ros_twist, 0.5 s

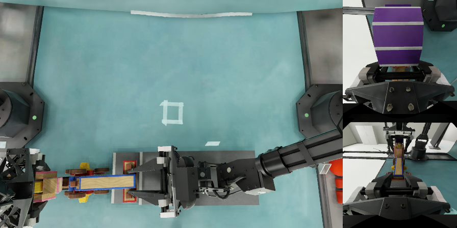R -172 84 115, -5 98 -17, 100 5 0, 37. L -180 284 136, -1 -2 -100, 100 4 -1, 63. Camera -131 8 668, 21 -1 -98, 0 -100 1

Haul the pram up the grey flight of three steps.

right_twist: {linear: {x: 0.000, y: 0.001, z: 0.003}, angular: {x: -0.01, y: 0.02, z: 0.01}}
right_gripper: {position: 0.000}
left_twist: {linear: {x: -0.001, y: 0.000, z: 0.001}, angular: {x: 0.00, y: 0.00, z: 0.00}}
left_gripper: {position: 0.021}
